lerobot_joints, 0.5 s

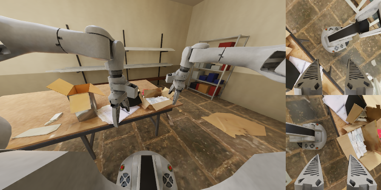R joints 20 -54 -95 -101 14 -46 78, 340 -206 243, 21 11 -97, 98 0 21, 119. L joints -38 55 106 -137 -31 62 -78, 112 144 244, 0 0 -100, -96 29 0, 119. Base. Camera -242 24 566, 89 1 -45, 1 -100 0
{"right_j1.pos": 19.8, "right_j2.pos": -53.7, "right_j3.pos": -95.1, "right_j4.pos": -100.8, "right_j5.pos": 13.9, "right_j6.pos": -46.0, "right_j7.pos": 77.8, "right_grip.pos": 99, "left_j1.pos": -38.3, "left_j2.pos": 54.6, "left_j3.pos": 105.6, "left_j4.pos": -137.4, "left_j5.pos": -31.1, "left_j6.pos": 61.7, "left_j7.pos": -78.4, "left_grip.pos": 99, "forward.pos": 0.0, "left.pos": 0.0, "turn_left.pos": 0.0}

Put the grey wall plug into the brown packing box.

{"right_j1.pos": 19.8, "right_j2.pos": -53.7, "right_j3.pos": -95.1, "right_j4.pos": -100.8, "right_j5.pos": 13.9, "right_j6.pos": -46.0, "right_j7.pos": 77.8, "right_grip.pos": 99, "left_j1.pos": -38.3, "left_j2.pos": 54.6, "left_j3.pos": 105.6, "left_j4.pos": -137.4, "left_j5.pos": -31.1, "left_j6.pos": 61.7, "left_j7.pos": -78.4, "left_grip.pos": 99, "forward.pos": 20.2, "left.pos": -15.1, "turn_left.pos": 1.7}
